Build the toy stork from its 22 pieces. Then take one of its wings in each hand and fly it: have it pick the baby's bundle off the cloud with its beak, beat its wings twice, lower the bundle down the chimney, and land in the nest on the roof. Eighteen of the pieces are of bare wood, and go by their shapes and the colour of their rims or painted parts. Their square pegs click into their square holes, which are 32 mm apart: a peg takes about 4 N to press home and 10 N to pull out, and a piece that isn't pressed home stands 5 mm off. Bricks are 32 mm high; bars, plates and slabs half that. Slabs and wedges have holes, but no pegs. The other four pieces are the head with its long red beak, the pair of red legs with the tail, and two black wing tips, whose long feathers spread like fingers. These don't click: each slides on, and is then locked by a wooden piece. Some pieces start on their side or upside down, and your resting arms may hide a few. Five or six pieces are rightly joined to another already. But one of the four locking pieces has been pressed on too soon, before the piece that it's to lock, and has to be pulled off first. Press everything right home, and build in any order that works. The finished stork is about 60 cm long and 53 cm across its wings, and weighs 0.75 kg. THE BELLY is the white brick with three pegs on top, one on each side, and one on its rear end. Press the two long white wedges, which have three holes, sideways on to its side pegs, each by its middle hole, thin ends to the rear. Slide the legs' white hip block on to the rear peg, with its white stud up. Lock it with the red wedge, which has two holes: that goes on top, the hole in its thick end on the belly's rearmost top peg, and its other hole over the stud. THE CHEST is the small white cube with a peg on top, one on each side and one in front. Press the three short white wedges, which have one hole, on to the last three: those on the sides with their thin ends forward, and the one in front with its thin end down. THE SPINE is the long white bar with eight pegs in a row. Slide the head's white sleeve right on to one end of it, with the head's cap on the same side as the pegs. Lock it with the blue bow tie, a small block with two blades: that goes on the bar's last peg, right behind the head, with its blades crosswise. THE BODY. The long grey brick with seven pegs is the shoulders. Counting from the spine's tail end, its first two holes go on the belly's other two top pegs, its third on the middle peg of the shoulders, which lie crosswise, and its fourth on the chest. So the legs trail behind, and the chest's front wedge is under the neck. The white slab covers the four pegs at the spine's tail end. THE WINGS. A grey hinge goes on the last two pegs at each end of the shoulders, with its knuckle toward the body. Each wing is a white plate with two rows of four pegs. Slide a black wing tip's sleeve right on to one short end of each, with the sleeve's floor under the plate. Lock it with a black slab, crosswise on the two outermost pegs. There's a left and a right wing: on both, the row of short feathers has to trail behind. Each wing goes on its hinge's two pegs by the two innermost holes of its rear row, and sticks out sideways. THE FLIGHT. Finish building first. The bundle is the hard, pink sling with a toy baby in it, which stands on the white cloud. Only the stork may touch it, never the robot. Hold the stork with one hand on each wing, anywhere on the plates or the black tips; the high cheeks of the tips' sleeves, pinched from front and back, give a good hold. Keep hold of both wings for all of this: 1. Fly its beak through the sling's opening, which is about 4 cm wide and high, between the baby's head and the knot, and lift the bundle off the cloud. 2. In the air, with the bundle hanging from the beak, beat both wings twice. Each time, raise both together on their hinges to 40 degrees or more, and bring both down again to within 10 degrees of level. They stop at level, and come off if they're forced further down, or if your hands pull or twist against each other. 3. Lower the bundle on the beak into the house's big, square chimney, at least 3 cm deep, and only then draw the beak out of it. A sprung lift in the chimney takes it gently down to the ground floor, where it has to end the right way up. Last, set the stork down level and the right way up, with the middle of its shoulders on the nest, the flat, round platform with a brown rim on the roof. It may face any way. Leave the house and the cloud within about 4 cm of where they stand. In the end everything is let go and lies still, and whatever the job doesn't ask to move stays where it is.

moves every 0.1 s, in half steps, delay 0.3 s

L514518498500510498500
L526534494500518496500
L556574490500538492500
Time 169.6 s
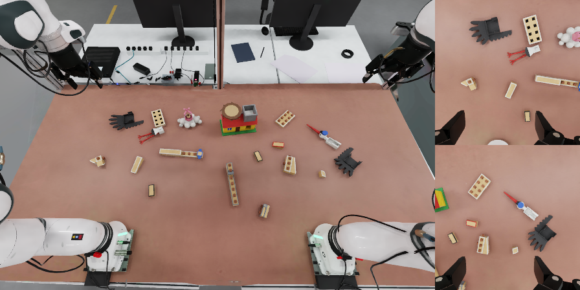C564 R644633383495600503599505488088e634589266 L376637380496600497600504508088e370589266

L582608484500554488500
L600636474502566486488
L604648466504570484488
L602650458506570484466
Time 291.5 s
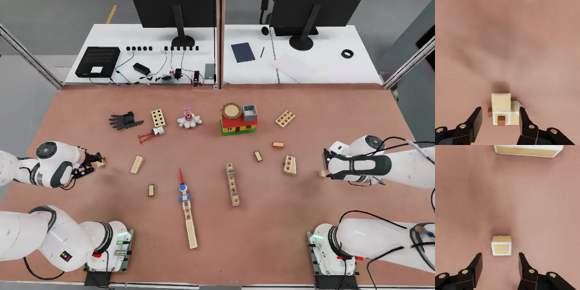C564 R647746335500600500504500600051e634589266 L328743345488597522413500451051e357591271

R498572494 L490576494e492540610
R498570494 L486576494e482542606
R498564494 L488570500
R500544500 L492548504
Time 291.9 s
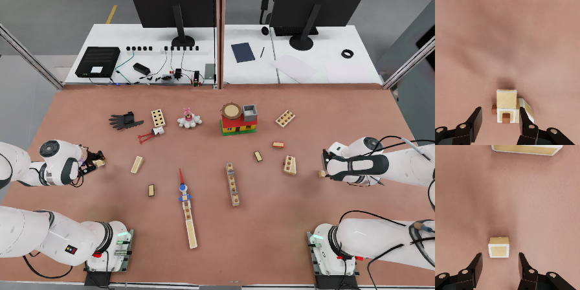C564 R647749336501600502504498600051e634589270 L329745348488597523413500451051e359592277

R500526504 L500528508
R500514506 L506512508
R500506506 L506502504
R500504504 L506500500
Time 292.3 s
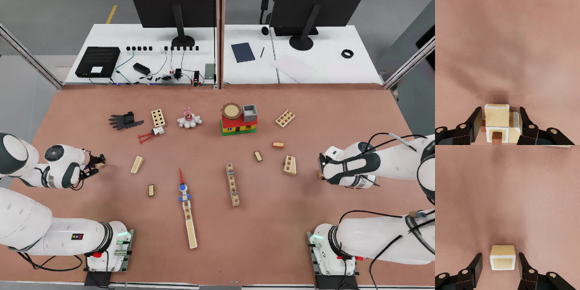C564 R646757334500600501504499600051e636592279 L327754347487597522413500451051e358596288

R500504502 L506500498
R500506502
R500506500
R498506500
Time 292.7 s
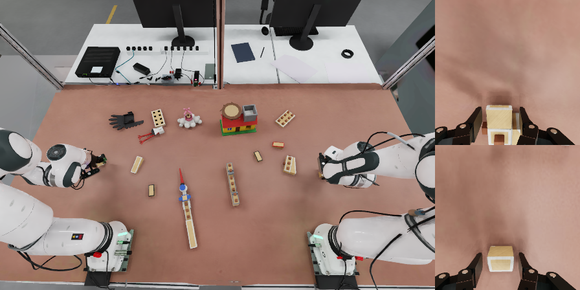C564 R647758335500600501504499600051e637593281 L327755348488597522413500451051e358597290

R498504500
hold
hold
hold
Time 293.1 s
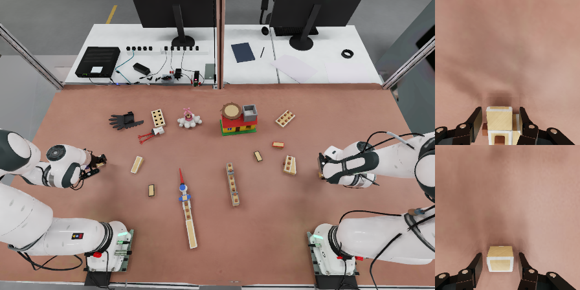C564 R647758335500600500504500600051e637593282 L327755348488597522412500452051e357597290

hold
hold
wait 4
R500498500500500500460 L500498500500500500460
R500498500500500500460 L500498500500500500460
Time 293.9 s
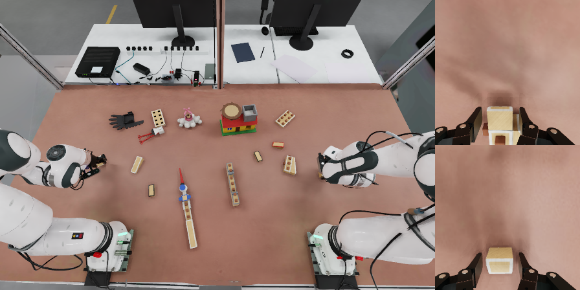C564 R646759335500600500504500600051e637593282 L327755348488597522412500452051e357597290

R500498500500500500460 L500498500500500500460
R500498500500500500467 L500498500500500500466
R500498500500500500468 L500498500500500500469
R500498500500500500468 L500498500500500500469
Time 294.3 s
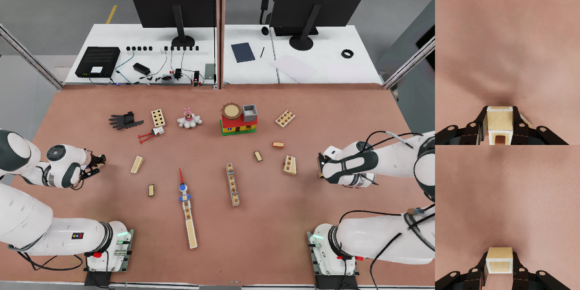C564 R646759335500600500504500600032e637593282 L327755348488597522412500452032e357597290

L500498500500500500469
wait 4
R500486500 L500486500
R502474500 L500472498
R492444502498502502490 L510446502
R482418502498504506490 L520422504
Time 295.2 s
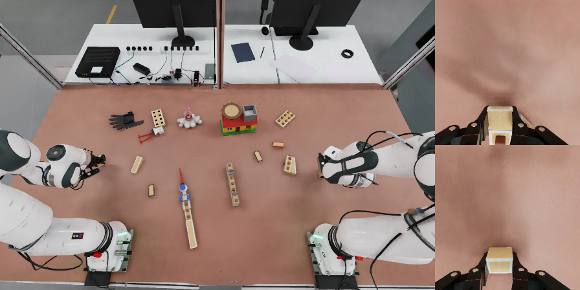C564 R646759335500600500504500600032e637593282 L327755348488597522412500452031e357597289

R438404510494512516490 L566414516504502498490
R396400518492518528490 L610416524508502496490
R350408520488522538490 L654432524510504494490
R324418522486526544490 L680448522510504494490
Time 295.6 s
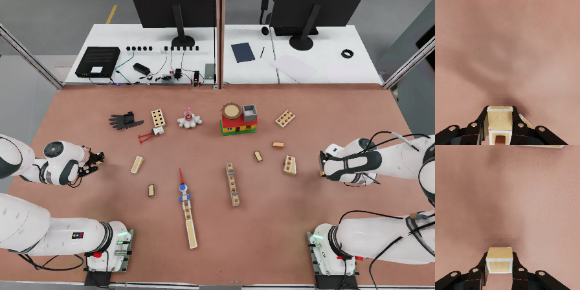C564 R646753336499600499506501600032e635591276 L328749350488597522412500453031e358594283

R314432522482528548490 L692462516508504494490
R312440522478532548490 L692470508508504494490
R312446526474534548490 L690474496506506496490
R312448530472534548490 L688474484508506496490
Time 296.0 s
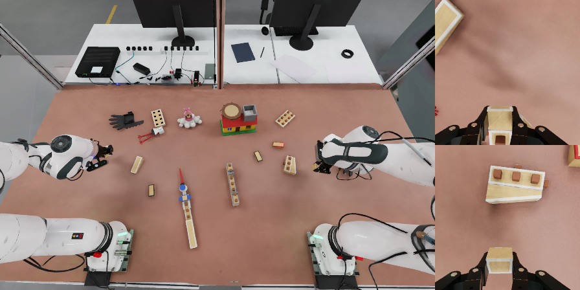C564 R630741338485599495517508598032e631588263 L345738356490595528411504454031e360590270

R310452534470534548490 L684472470508506498490
R308458538466532546490 L684470460510504498490
R306462540462532546490 L680470446510504498490
R304466544460530546490 L678470436510504498490
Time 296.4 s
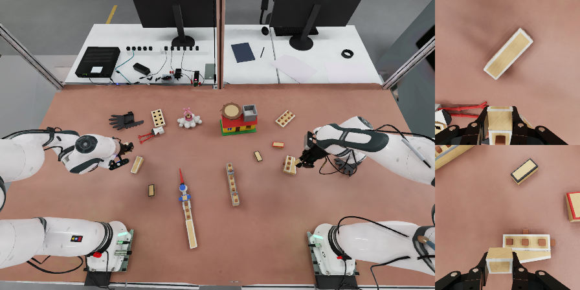C564 R600730341459590488530526592032e630588262 L378733358494594534410510458031e366589265

R304468546458528546490 L676470432512506498490
R304470546458528546490 L674472434512506496490
R302470546456526546490 L678472448512504496490
R302470546454526546490 L682472466512504496490
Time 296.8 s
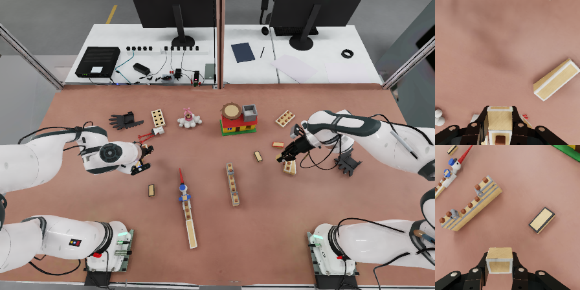C564 R573722345438576481535548580032e627590270 L406728353496592540409513461031e371588259

R302470548452522546490 L692474482510504496490
R300470550452522546490 L702482488508506496490
R306476550454520544490 L708496488504506494490
R314484546456518542490 L714508488502506494490
